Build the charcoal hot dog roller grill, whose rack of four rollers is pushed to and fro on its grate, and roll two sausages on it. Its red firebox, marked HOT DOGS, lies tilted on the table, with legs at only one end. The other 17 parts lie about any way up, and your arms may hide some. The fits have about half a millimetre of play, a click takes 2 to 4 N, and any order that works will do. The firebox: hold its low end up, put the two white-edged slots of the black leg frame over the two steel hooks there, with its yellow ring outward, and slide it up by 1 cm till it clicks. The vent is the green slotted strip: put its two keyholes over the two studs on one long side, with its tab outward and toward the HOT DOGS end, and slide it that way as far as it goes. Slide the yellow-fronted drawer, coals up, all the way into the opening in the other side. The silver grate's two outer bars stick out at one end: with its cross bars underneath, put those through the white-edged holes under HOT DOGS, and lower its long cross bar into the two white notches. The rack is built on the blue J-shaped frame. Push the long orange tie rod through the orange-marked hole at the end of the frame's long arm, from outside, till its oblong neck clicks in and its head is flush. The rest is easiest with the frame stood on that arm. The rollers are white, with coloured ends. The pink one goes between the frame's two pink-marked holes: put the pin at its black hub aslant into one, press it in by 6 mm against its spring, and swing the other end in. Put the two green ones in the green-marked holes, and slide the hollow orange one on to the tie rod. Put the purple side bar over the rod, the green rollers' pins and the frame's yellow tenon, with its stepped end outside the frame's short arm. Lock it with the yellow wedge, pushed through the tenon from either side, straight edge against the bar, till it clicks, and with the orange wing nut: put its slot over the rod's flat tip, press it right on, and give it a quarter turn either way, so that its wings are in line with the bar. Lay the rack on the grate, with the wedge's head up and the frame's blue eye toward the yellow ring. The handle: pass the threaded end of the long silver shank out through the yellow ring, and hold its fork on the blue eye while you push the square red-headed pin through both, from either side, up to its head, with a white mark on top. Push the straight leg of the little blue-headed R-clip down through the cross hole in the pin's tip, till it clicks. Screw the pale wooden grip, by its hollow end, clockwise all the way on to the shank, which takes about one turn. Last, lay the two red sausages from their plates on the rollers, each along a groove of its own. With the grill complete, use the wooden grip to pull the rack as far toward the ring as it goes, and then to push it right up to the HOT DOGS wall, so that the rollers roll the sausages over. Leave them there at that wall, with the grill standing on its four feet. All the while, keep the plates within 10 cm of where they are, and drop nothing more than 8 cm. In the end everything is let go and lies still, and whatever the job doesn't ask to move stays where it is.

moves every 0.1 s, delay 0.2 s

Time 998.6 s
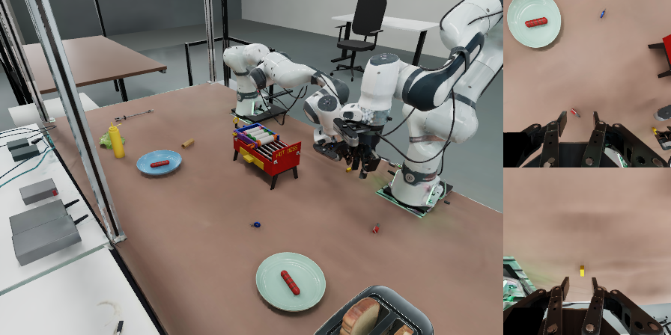C534 R602685542539586532438499578040e525613628 L586645458500600500475500597045e687539510

R501496499e499494500
R501497500e499494500
R501497500e499494500
R501497500e499494500
R505504503
R509512506499500499500
R513518509e495480499
R512520512
R508514513
R506508510e495482499
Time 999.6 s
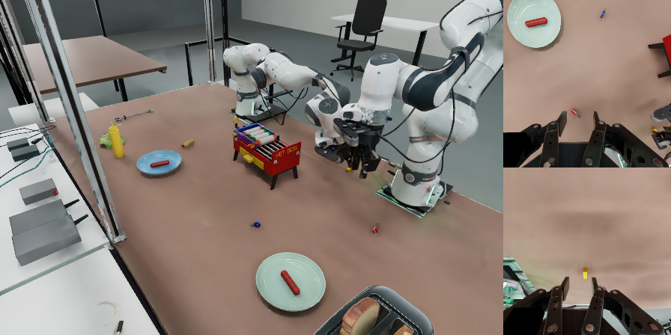C534 R605689542540587530438501579040e525612628 L586645458500600500475500597045e687539510

R505504508500500499500e495482499
R505502507e495483499
R505501508
R503501508
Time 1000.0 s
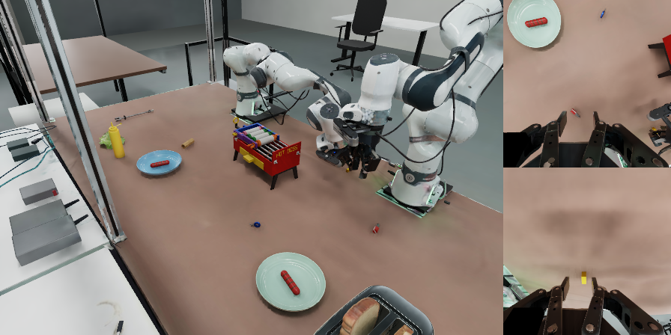C534 R607694544540587530438501579040e525611628 L586645458500600500475500597045e687539510

R502501507
R501500506
R501499505
R501498504
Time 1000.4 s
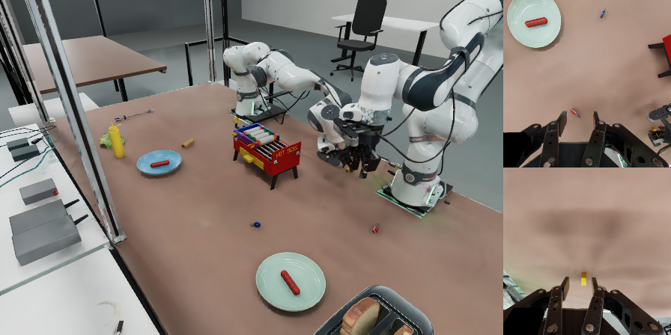C534 R608696545540587530438501579040e525610628 L586645458500600500475500597045e687539510

R501496504
R501495503
R500495503
R500495503
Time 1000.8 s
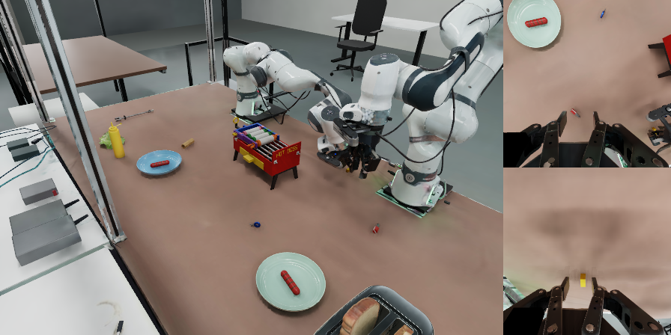C534 R609697546540587530438501579040e525610628 L586645458500600500475500597045e687539510

R500495503
R500495503
R500495503
R500495503
R500495502
R500496502
R500497502
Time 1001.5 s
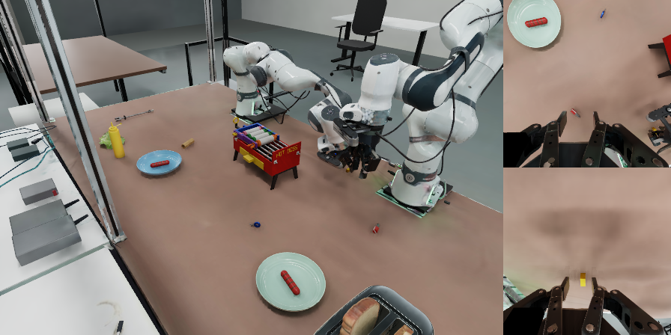C534 R609697546540587530438501579040e524609628 L586645458500600500475500597045e687539510

R500497502
R500498502
R500498501
R500498501
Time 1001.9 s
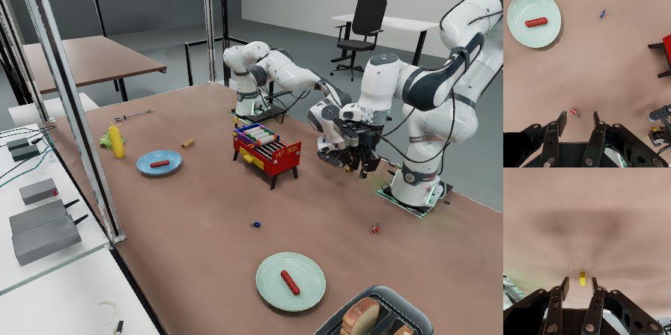C534 R609697546540587530438501579040e524609628 L586645458500600500475500597045e687539510

R500498501
R500497501
R500497501
R500498501
R500498501
R500498501
R500498501
R501498501
R501498501
R500498501
R501499502
R501500502
R501500502
R501499502
R501499501
R501498501
R501498501
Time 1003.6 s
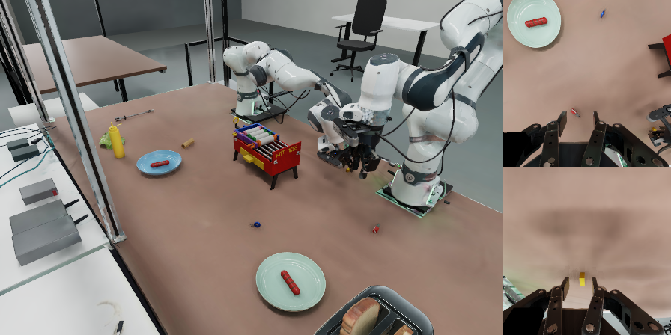C534 R609697546540587530438501579040e524609628 L586645459500600500475500597045e687539510

R501498501
R501498501
R501498501
R501498501
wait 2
R500501501
R501503501
R501503501
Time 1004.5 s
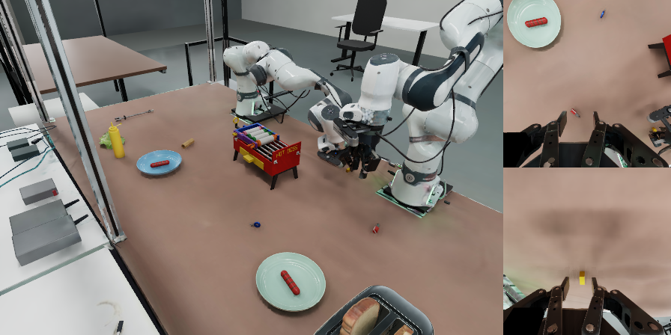C534 R609697547540586530438501579040e524608628 L586645459500600500475500597045e687539510

R501502501
hold
hold
hold
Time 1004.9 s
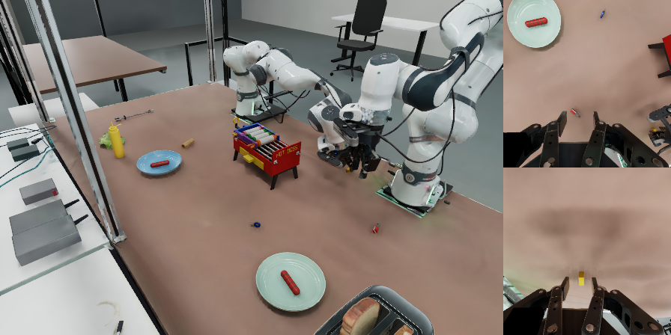C534 R609697547540586530438501579040e524608628 L586645459500600500475500597045e687539510

hold
R501501500
R502503500
R502503500
R502503500
R502503500
R502503500
R502503500
R502502500
R502502499
R502502499
R502502499
R502502499
R502502499
R502502499
R502502499
R502502499
R502502499
R502502499
R502502499
R501501498
R501500498
R501500498
R501499498
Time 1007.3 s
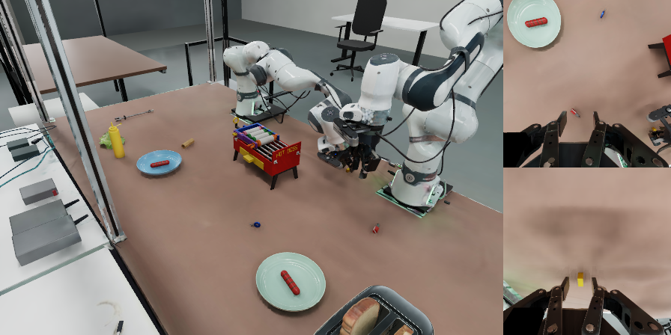C534 R609698548540586531438501579040e524608628 L586645459500600500475500597045e687539510

R501499498
R501500498
R501500498
R501500498
R501501498
R502503498
R502503498
R502502498
R502501498
R501500498
R501499498
R501499498
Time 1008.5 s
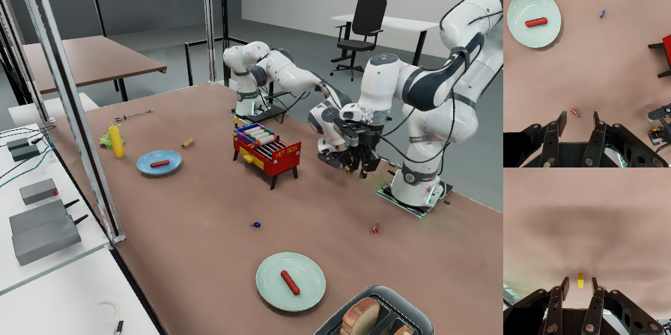C534 R610699548540586531438501579040e524609628 L586645459500600500475500597045e687539510

R501499498
R501499498
R500499498
R500500498
R500500498
R500500498
R500500498
R500500498
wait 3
R501501500
hold
hold
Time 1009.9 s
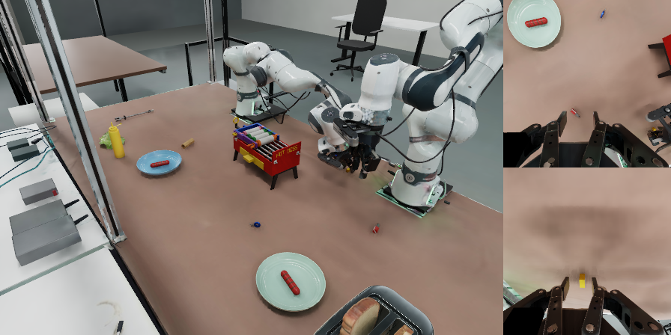C534 R610699547541586530438502579040e525610628 L586645459500600500475500597045e687539510

hold
R498500501
R498500501
R498499501
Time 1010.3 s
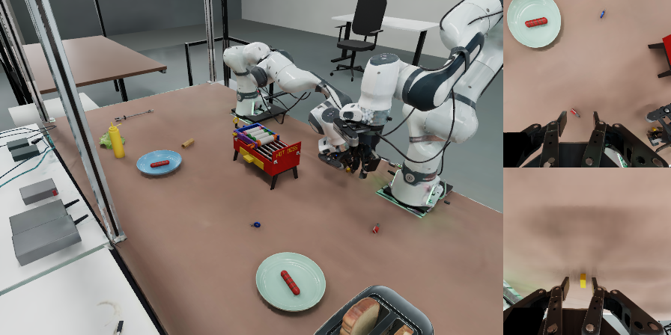C534 R611699547541586530438502579040e525610628 L586645459500600500475500597045e687539510

R498500501
R498500501
R498500501
R498500501
R498500501
R498500501
R498500501
R498500501
R498500501
R498499501
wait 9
R498499500500500501460
R498499500500500501460
R498500500500500501461
R498500500500500501476
R498499500500500501491
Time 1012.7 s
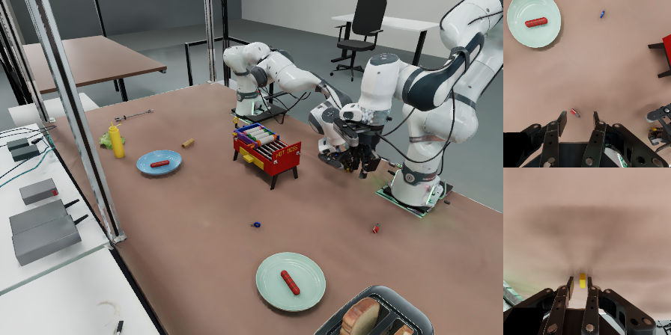C534 R610699547541586530438502579017e525610628 L586645459500600500475500597045e687539510

R498499500500500501491
R498499500500500501491
hold
hold
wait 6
